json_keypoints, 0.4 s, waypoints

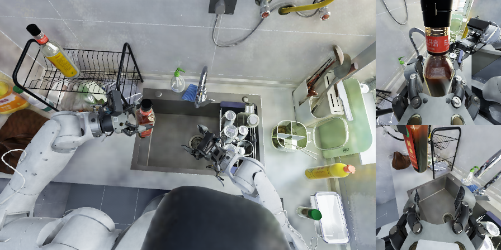R 367 83 244, 34 93 -14, 94 -34 0, 91. L 366 229 339, 52 -83 -21, -85 -53 -1, 65. Camera 185 38 931, 31 9 -95, 28 -96 0
{"right": {"points": [325.9, -28.9, 261.1, 314.8, 101.6, 243.9, 418.6, 63.6, 243.8]}, "left": {"points": [303.9, 328.6, 363.5, 330.4, 206.7, 338.4, 402.3, 251.8, 339.0]}}

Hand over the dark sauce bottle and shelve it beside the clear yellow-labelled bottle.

{"right": {"points": [318.8, -117.7, 241.6, 324.8, 13.4, 225.7, 423.3, -38.3, 225.1]}, "left": {"points": [294.1, 411.9, 377.0, 357.8, 310.8, 352.4, 390.1, 340.8, 352.2]}}
